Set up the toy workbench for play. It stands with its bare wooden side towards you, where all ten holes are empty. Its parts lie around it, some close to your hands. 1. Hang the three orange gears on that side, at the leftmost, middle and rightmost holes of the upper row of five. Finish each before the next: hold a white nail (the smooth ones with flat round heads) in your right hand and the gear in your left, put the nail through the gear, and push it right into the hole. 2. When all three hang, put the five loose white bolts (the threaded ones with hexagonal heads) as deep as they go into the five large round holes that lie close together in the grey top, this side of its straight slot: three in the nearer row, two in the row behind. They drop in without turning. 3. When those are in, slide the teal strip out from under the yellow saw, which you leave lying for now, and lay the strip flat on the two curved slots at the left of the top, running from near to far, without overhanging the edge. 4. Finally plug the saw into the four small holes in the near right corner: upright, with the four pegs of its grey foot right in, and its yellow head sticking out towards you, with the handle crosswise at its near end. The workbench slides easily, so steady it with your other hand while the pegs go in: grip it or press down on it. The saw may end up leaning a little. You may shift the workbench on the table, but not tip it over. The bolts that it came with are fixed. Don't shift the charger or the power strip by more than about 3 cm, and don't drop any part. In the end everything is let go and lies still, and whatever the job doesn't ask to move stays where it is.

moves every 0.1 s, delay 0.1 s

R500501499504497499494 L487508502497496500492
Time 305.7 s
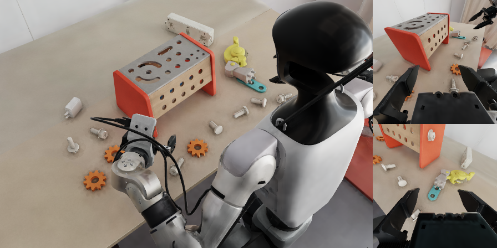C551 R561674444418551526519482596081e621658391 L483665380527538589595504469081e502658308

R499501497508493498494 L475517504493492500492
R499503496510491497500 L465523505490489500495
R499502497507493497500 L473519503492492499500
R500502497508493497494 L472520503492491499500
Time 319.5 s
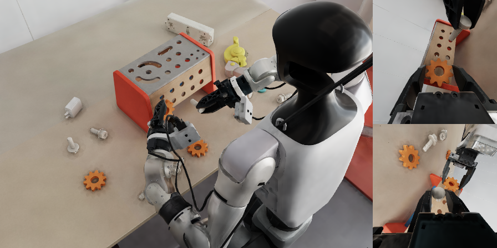C551 R505668398414548481458414472025e588639424 L490664400514501599532595495053e508669318

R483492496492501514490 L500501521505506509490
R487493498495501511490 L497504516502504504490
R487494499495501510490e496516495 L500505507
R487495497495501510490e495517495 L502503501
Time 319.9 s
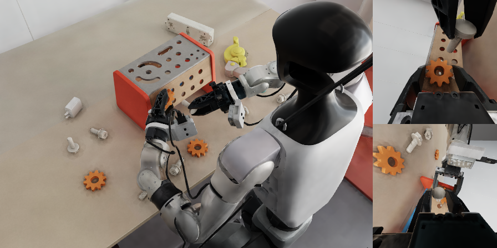C551 R501666396409535479469407481025e586644422 L489665406519498598523597498053e505670324

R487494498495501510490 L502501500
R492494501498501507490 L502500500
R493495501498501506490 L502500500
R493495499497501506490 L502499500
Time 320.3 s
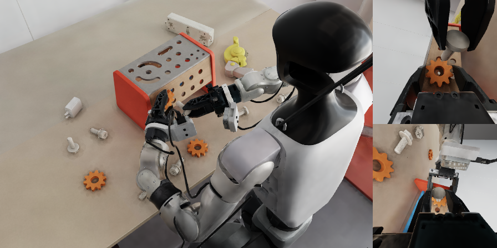C551 R497666395406526477477404485025e584648421 L489665406519498598523597497053e505670325

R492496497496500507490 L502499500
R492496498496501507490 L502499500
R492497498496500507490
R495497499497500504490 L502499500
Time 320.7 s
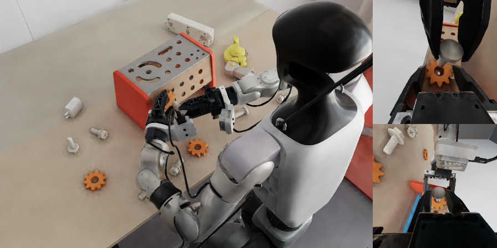C551 R495664393404518476485402490025e583650420 L489665406519498598523597497053e505670325

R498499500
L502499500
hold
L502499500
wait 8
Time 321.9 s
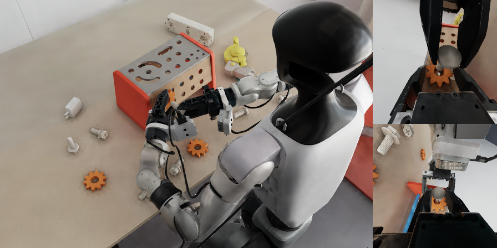C551 R494664393404516476486401491025e582651420 L490665406520498598524597498053e505670325

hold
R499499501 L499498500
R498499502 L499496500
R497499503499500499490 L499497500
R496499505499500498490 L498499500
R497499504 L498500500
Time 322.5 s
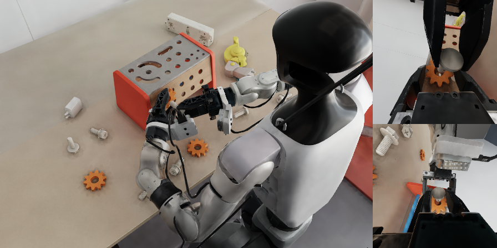C551 R494664393404516476486401492025e582651420 L490664406520497598524597498053e505670325

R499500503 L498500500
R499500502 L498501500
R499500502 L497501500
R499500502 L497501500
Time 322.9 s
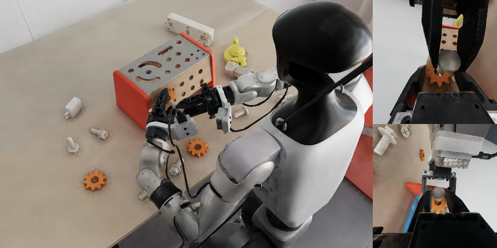C551 R493664394405517475485401493025e582650420 L490664406520497598524597498053e504670325

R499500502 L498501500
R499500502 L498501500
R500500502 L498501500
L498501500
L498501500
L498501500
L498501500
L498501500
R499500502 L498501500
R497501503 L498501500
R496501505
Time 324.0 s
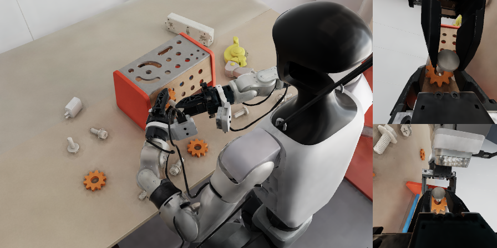C551 R493664394405518475484402492025e581650420 L490664406520497598524597498053e504670325

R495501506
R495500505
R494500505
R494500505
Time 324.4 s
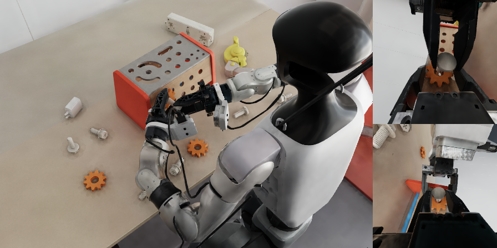C551 R491664396405518476484402492025e580649420 L490664406520497598524597498053e504670325

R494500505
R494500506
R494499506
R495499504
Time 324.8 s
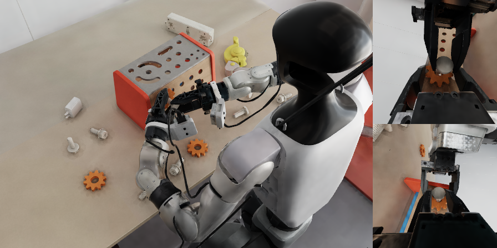C551 R490664398405518476484402492025e579649420 L490664406520497598524597498053e504670325

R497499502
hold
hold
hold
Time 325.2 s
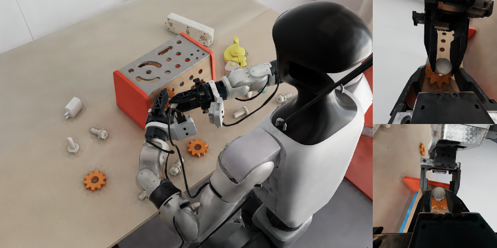C551 R489664399405518476484402492025e578649420 L490664406520497598524597498053e504670325

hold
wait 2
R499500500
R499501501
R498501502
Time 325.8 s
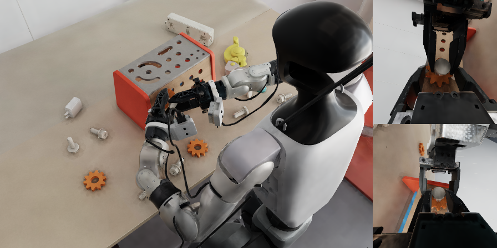C551 R489664399405517476484402492025e578649420 L490664406520497598524597498053e504670325

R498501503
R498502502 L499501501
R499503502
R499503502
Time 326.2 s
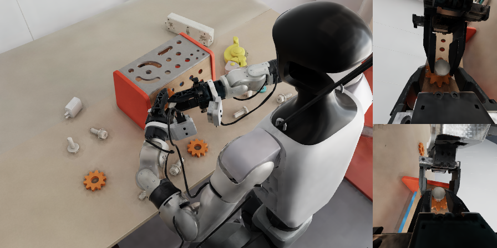C551 R488664399405517475485402492025e577649420 L489664406519498598524597498053e504670325

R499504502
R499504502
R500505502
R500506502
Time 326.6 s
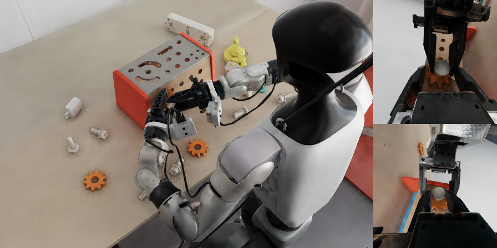C551 R488664399405516475485401493025e577649420 L489664406520498598524597497053e504670325

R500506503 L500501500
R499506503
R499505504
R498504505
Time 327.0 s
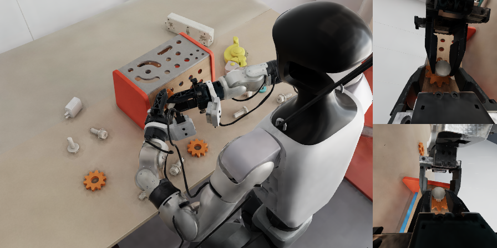C551 R487665400405516475485401493025e576649420 L489664406520498598524597498053e504670325

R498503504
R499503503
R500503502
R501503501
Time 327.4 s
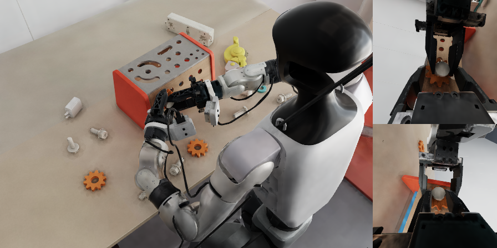C551 R486665400405516475485401493025e575649420 L489665406520498598524597498053e504670325

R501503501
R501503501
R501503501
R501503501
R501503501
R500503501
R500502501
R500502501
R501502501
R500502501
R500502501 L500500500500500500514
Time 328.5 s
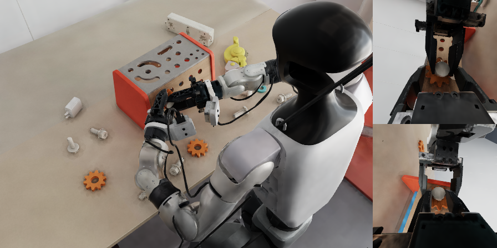C551 R486665400405516475485401493025e575649420 L489665406520498598524597497053e504670325

R501502501 L500500500500500500511
R499502502499500498490 L500500500500500500516
R498501503 L500500500500500500508
R497501504497501497490 L498501493500500500505
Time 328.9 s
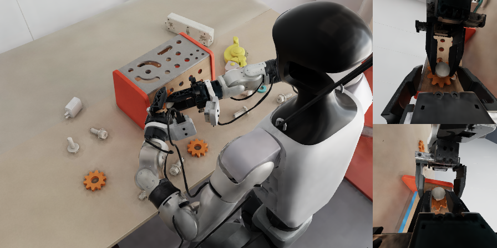C551 R486665401405517475484402492025e575649420 L489664406520498598524597498070e504670325

R497501504497501497490 L497501487
R498501504497501498490 L497501487
R498501503 L495500489
R498500503498501498490 L496499490
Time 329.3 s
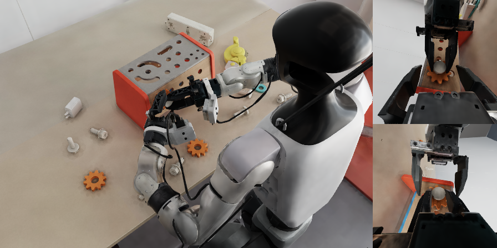C551 R486665401405518475483402495025e574648420 L489665403521498598523597497071e504669322

R498500503498501498490 L496500489
R499500503498501498490 L495501489
R499501503 L496500491
R498500503498501498490 L496500495
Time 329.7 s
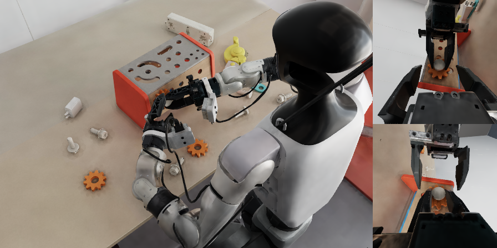C551 R485665402405519475482402496025e574648420 L489665400521497598523597498071e504668321

R497500504497501497490 L497500497
R496500505497501497490 L497501498
R496499505497501497490 L497501498
R498499503498500498490 L497501498
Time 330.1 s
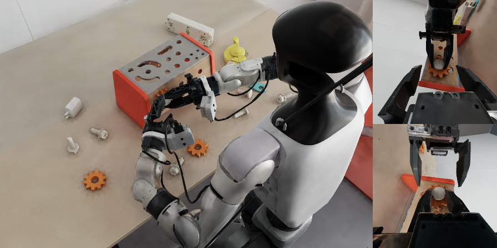C551 R484665403406521475479402498025e573647420 L489664400521497598523597498071e504668320

R499499502 L497501498
L497501498
R499499502 L497501498
L497501498
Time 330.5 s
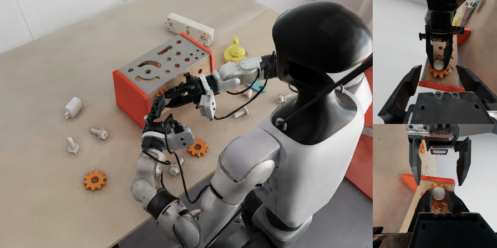C551 R484665403406522474478402499025e573647420 L488664399521497598523597498071e504668320

L497501498
L498501499
hold
hold
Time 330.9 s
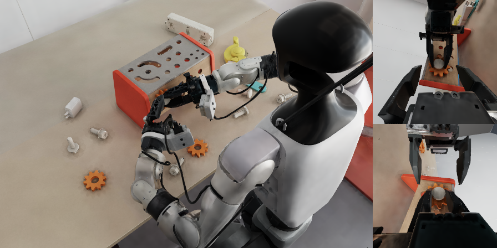C551 R484665403406522474478402499025e573647420 L488664399520497598524597498071e504668320

hold
hold
R500500501500501500514
R500500501500501500513
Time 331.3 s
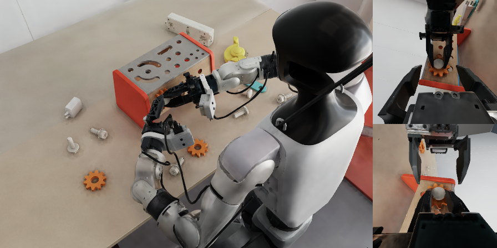C551 R484665403406522474477403499027e573647420 L488665399520497598524597498071e504668320

R500499500499501501510
R500499498
R500498498
R500498498
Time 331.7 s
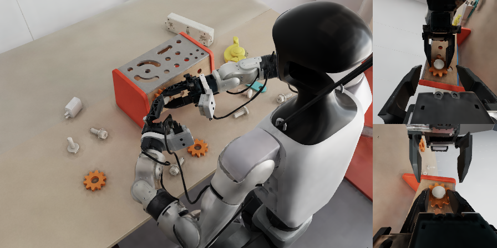C551 R484666404406522475477403500037e573647420 L488665399520497598524597498071e504668320

R500499498
R506499491
R512500485
R513500486500498501490
R509501490501498501490
R506503495501498500483
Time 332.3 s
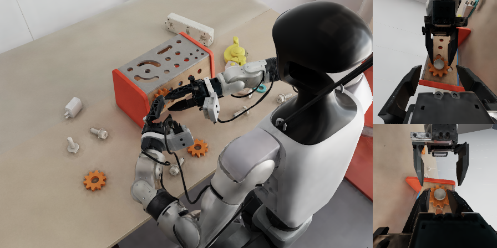C551 R487666402405522476478403501028e576648420 L488665399520497598524597498071e504668320

R506504497501498500488
R506505497500498501485
R507506496500498501490
R503503498500498500495
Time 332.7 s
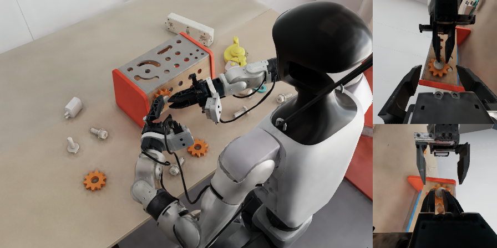C551 R488667402405521476478403501008e577648420 L488665399520497598524597498071e504668320

R500499500
R498497500
R497496500
R496495500
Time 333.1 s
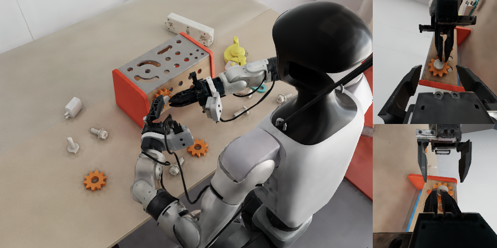C551 R488667404406523476477403500007e577648420 L488665399520497598524597498071e504668320

R496494501
R496494501
R496494501
R497495501
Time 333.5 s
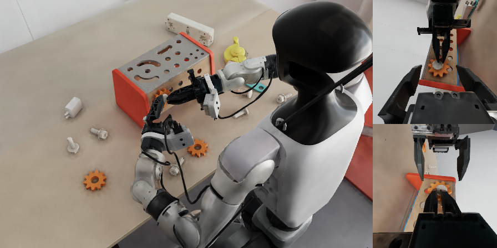C551 R487666404406523475476403500007e575647421 L488665399520497598524597498071e504668320

R498496500
R499497500
R499497499
R499497499
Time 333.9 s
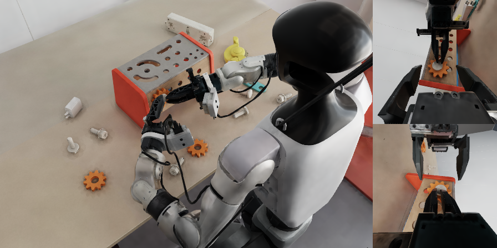C551 R486665405406523475477403500007e575647421 L488665399520497598524597498071e504668320

R499497499
R499497499
R499497499
R499497499
R499497499
R499498500
R500498500
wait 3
R515499497502499499500 L506501489498499498500
R530498494505498497500 L511501477495499496500
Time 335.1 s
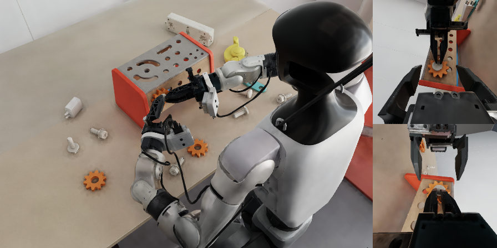C551 R487664405406522476477403499007e577646421 L488666398519499598524597496071e506668318

R537500491506497495500 L515497473496500495500
R534505494510493492505 L513497483494500492500
R532510502513492488505 L512501492490499488500
R532515510516491486507 L511505498486498485500
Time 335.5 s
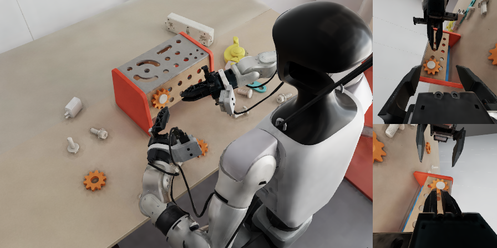C551 R499664406409532475470405488010e586641423 L492667390517507598534593487071e510665310

R532518510516490484505 L513508500485499484500
R532520512516490484506 L512509501485499484500
R533521515517492483500 L512511501485499484500
R534522516517492483506 L512512500484499484500
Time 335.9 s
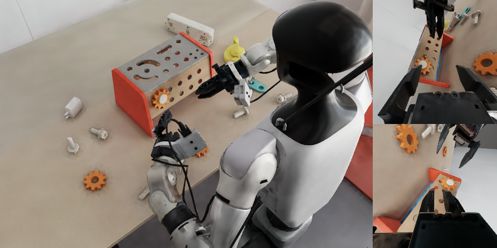C551 R509668411418551474458416466017e590634424 L495670390518521596550582473071e510663307

R534521517517492483505 L513512499484498483500
R534521517516492483507 L513512499484498483500
R535521519517493483505 L513513499484498483500
R535521519517493483506 L513513499484499484500
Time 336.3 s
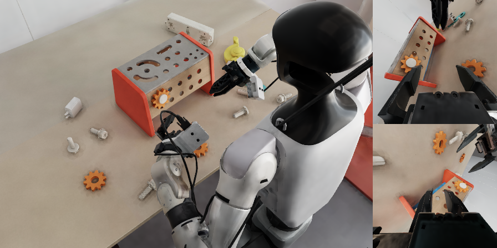C551 R519673416430568479450433445025e593629424 L499674390520535591566564461071e509662306

R535520520517493483500 L513513499484499484500
R536520520517493483506e507498498 L513513498483499484500
R537520521517493483505e507499498 L513514498483499484500
R535518522517493484507 L513514497483499483500
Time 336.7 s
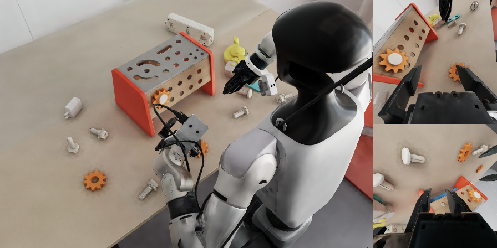C551 R529678422445582488447454429032e595627423 L502678391526547584577543452071e506662309

R535517523518493484505 L513514497483498483500
R533516521517494485506 L513513497484498485500
R531515518514495486500 L512512497485499487500
R527514514511496487500 L510511496488500489500
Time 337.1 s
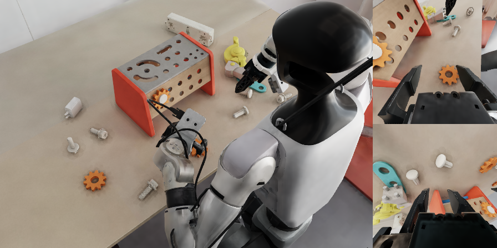C551 R538682429457590501448476418039e597626423 L506681391534555576584519449071e502662312

R519511510507498491500 L506508497492500493500
R517510508506498492505 L504506497493500495500
R516509508506498493505 L504505499494499496500
R517509508506498492500 L504505498494500496500
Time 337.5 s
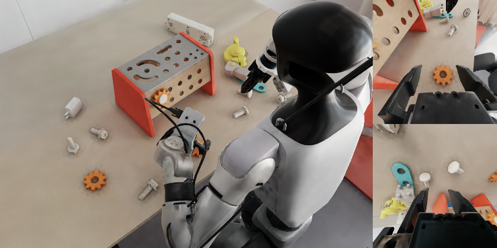C551 R542684431463593507450486415043e598625423 L507683390538559572585508448071e501662315

R516508508506499493500 L504505498495500496500
R516508507505499493500 L504504499496500496500
R515508507505499494500 L503504499496500496500
R515508507505499493500 L503504500496500496500
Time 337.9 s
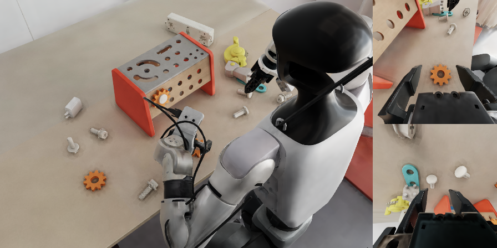C551 R545685433467594512451493413043e598625422 L508684390540560569586502449071e500663317

R513508505504499494500 L502503500496500497500
R512507503502500495500 L501502500
R509506502501500496500 L501502499
R508506502500501497500
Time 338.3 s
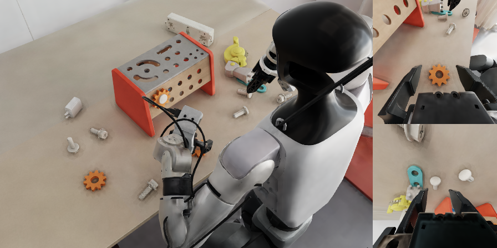C551 R546685434469594514452497412043e598625422 L509685390542561567586498449071e499663318

R508506502500501497500
R507506502500501497500
R507506502500501497500
R507506502500501497500
R507506502500501497500
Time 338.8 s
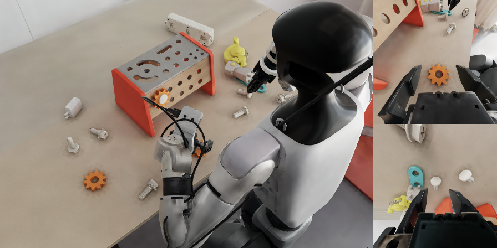C551 R547685434469594514452497412043e598625422 L509685390542561567586497449071e499663318

R507506502500501497500
R507506501500501497500
R506505501
R504503500
R503502500
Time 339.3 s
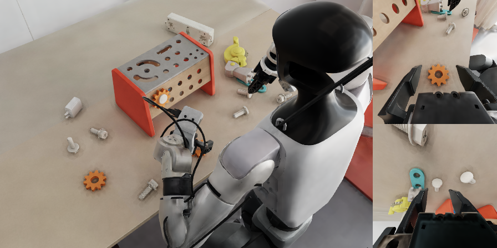C551 R548686434471595514452498412043e598625422 L509685390542561567586498448071e499663318

R503502500
R503502500
R503502500
R503502501
R503502500
R502501500
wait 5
R498509502 L500506500
R496516503 L501511500
R495514504 L501511500
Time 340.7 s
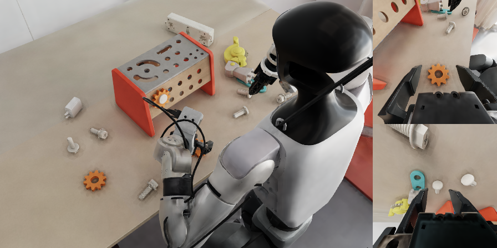C551 R548689434472595514452499413043e598626423 L509687389542562566586497448071e499663317

R494511504 L501509501
R495510504 L500508501
R495511503 L501508501
R496509503 L501506501
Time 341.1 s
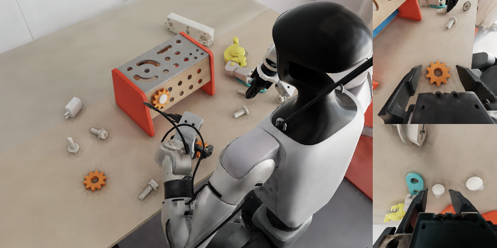C551 R547693435472595514451499413043e596629423 L509690389542562566585497448071e501664316

R497506501 L501506502
R498503500 L500507502
L500508501
L500507501
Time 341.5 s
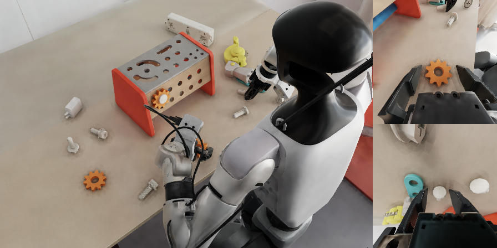C551 R546695436472595515451499413043e595630423 L509693389542562566585497448071e501664316

L501504501
L501501501
R499500500500499500466 L501500501501500500468
R499500500500499500466 L501499501501500500468
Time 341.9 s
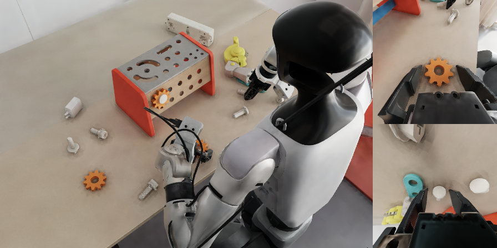C551 R546695436471595514451499413032e595630423 L509694389542562566585497448059e502664316

R499500500500499500478 L501499502501500500481
R500500500500500500485 L501499501501500500487
R500499500500500500485 L501499501501500500487
R500499500500500500485 L501499501501500500487
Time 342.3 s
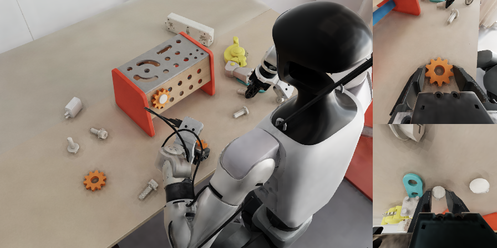C551 R546695436471595514452499412025e595630423 L509694389542562566585498448054e502664316

hold
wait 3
R497486497497500503490 L500482505504501503490
R494473493493501506490 L499465508508501507490
R489472487489502511490 L496464512513501512490
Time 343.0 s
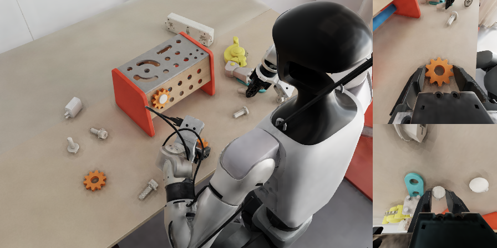C551 R546691436470594513451496413025e596629423 L509689391541560568585503447054e502664316

R487479483487501513490 L495473514516502514490
R486486482486502514490 L494482515517502516490
R485489483486502514490 L494484516518502516490
R484490483486502514490 L496485516518503516490
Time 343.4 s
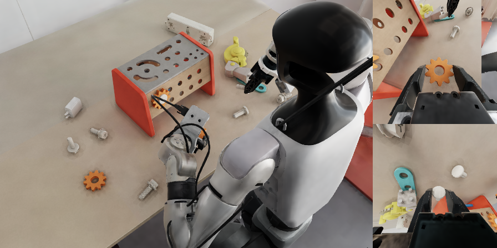C551 R542686430457590499451475416025e599627422 L508681395532553578581527448054e502664316

R483489484486503515490 L497485517518503516490
R483487485486503515490 L496486516517502516490
R482486485486504515490 L497487515517502516490
R481485485486504515490 L496487515517503516490
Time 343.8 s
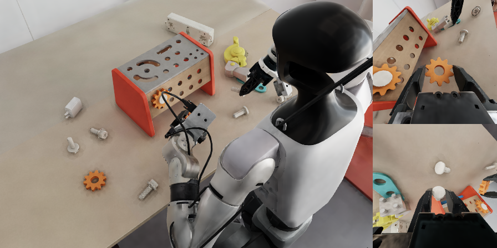C551 R537683425443581486454455424025e601628422 L507676401526541588572552455054e503665316

R481484485485504515490 L496487515517503516490
R480482485485505515490 L497486515517503516490
R479481485486505514490 L497486515517503516490
R477480485486506514490 L497486516517503516490
